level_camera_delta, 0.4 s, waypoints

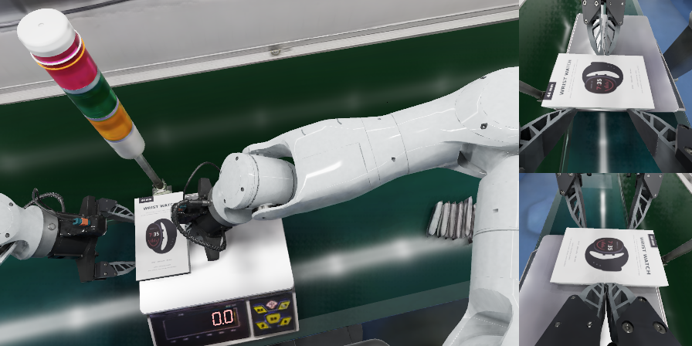R -136 662 176, -56 82 -7, -16 -3 99, 0. L -249 665 157, 56 82 11, 16 3 -99, 79. Camera 782, 0 91 42, 100 0 0

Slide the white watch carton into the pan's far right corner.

R500490499500500500500 L510490500500500500500
